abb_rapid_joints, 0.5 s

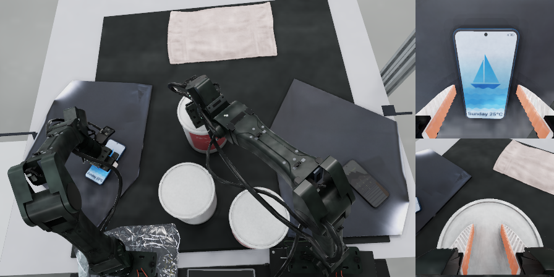R joints 41 114 96 -28 6 7, 432 47 208, 60 36 -72, 51 -86 -1, 41. L joints 21 114 71 -48 0 47, 331 394 36, 0 1 -100, -48 -87 -1, 90. Camera 17 -33 957, 38 7 -92, -2 -100 -8
T_ROB_R: MoveAbsJ [40.9,113.7,96.4,-28.4,6.2,6.9], vmax, fine, tool0;
T_ROB_R: g_MoveTo 40.7;
T_ROB_L: MoveAbsJ [21.1,113.7,71.1,-47.6,0.5,46.5], vmax, fine, tool0;
T_ROB_L: g_MoveTo 89.8;

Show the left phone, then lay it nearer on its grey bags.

T_ROB_R: MoveAbsJ [40.8,114.0,95.4,-29.7,6.0,6.8], vmax, fine, tool0;
T_ROB_R: g_MoveTo 40.3;
T_ROB_L: MoveAbsJ [21.0,115.1,69.9,-45.6,0.4,46.5], vmax, fine, tool0;
T_ROB_L: g_MoveTo 83.4;
